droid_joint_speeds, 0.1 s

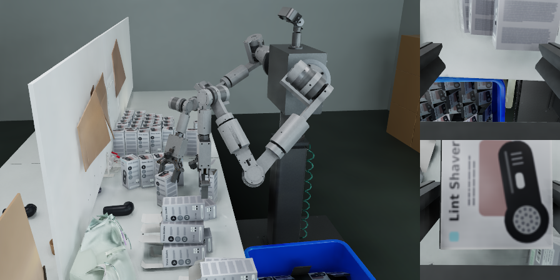R joints 159 -101 -123 -40 31 74 7, 537 88 132, 31 29 -90, 69 -72 0, 73. L joints 49 68 -83 -111 -47 139 -50, 400 481 262, 2 1 -100, 2 -100 -1, 74. Camera 502 1778 935, -9 -94 -34, -100 10 0

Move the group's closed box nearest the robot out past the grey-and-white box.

[-0.01, 0.00, 0.00, 0.00, 0.00, 0.00, 0.00, 0.00, 0.00, 0.00, 0.00, 0.00, 0.00, 0.00, 0.00, 0.00]
